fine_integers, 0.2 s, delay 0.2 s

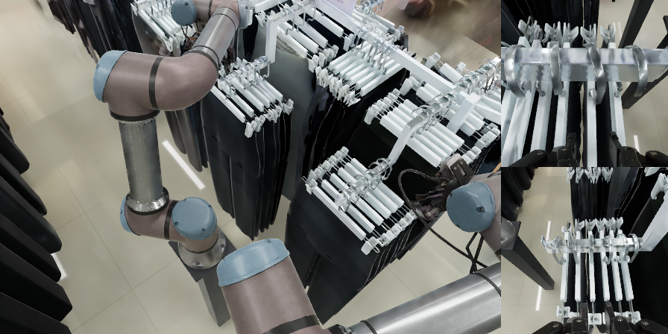R 417 -116 1322, 0 47 -88, 100 1 0, 21. L 380 644 1179, 0 -42 -91, -100 0 0, 38. Camera -163 -208 2127, 34 43 -84, 79 -62 0
41652,-11601,132195,-19384,-19523,-4851,2082,37969,64362,117915,19822,-19769,4353,3836

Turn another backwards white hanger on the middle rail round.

41647,-11604,132184,-19384,-19523,-4854,2035,37880,63833,116884,19753,-19828,4340,2959
